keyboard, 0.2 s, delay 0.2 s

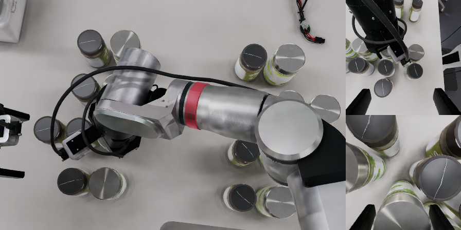R -126 866 122, -23 96 -15, -56 -1 83, 75. L -267 720 83, 63 77 -7, 0 -9 -100, 88. Camera 967, 0 98 19, 100 0 0

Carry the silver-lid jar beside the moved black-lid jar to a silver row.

R> s1 x23
